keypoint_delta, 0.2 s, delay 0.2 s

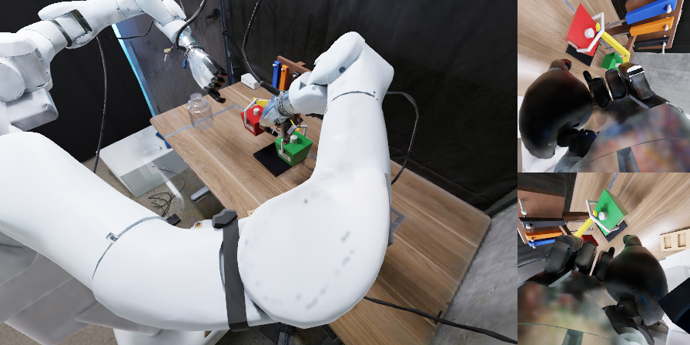R 60 432 504, 32 91 25, 62 0 -79, 29, tips -23 -141 244, -21 -180 244, -5 -142 145, 21 -138 143, 37 -147 131. L -147 440 746, 43 84 32, 61 -1 -79, 29, tips -43 146 231, -42 185 228, -20 154 132, 0 155 130, 15 166 116. Camera 750, -1 76 65, 100 1 0

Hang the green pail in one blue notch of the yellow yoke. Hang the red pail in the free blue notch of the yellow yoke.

done
